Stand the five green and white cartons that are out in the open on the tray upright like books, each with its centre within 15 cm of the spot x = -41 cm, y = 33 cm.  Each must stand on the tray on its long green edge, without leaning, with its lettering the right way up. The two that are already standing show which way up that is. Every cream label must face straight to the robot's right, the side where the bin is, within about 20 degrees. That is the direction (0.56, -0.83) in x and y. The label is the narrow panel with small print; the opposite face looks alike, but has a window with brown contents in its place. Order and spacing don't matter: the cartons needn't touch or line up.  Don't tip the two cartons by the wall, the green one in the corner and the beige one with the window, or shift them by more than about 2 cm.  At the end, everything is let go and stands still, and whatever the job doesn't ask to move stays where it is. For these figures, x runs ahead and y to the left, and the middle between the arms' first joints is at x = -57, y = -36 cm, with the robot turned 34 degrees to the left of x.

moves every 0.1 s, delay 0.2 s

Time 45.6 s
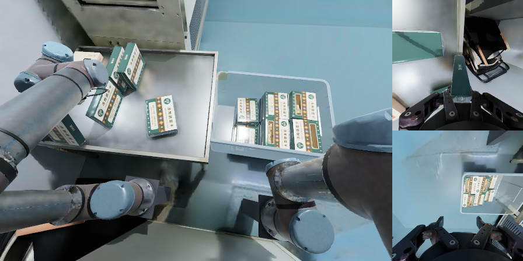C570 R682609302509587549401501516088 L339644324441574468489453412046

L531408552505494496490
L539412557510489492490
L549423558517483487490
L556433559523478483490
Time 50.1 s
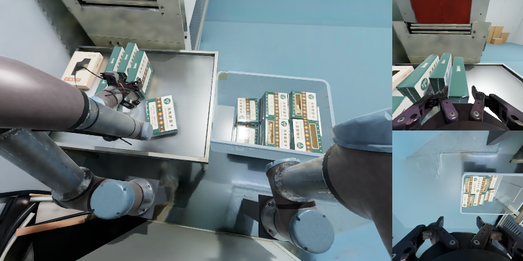C570 R682609302509587549401501516088 L411659380512554583599500486066

L503464478499518509500
L507466477499529515500
L514474479499543522500
L520480481500554527500
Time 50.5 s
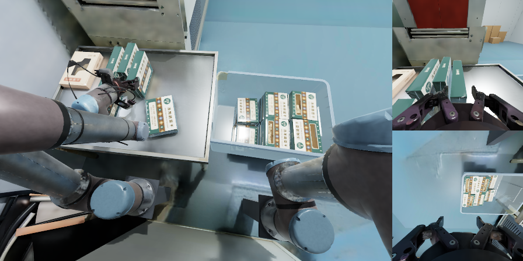C570 R682609302509587549401501516088 L411651376515555582598503480066

L525490485500561530500
L529497488500565531500
L531504491500566532500
L533510493500567532500
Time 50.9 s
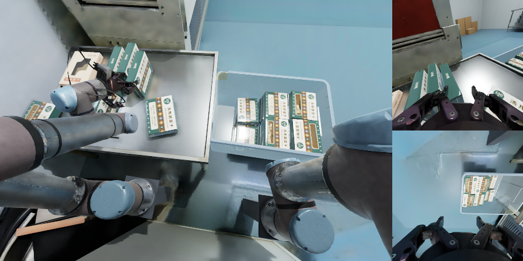C570 R682609302509587549401501516088 L415647372534562571579522443066

L533515495500567532495
L533519497500567531495
L534522498499567531494
L533524498499566532490
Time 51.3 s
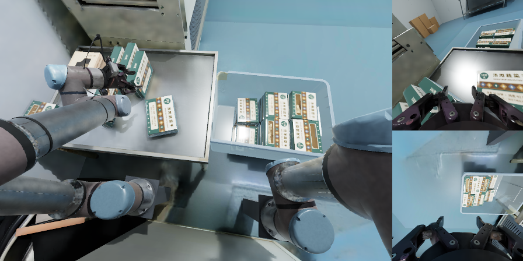C570 R682609302509587549401501516088 L423650371548574547530537412066

L532527498499566532500
L531528498499566533500
L530528498499566533500
L529528497498567533500
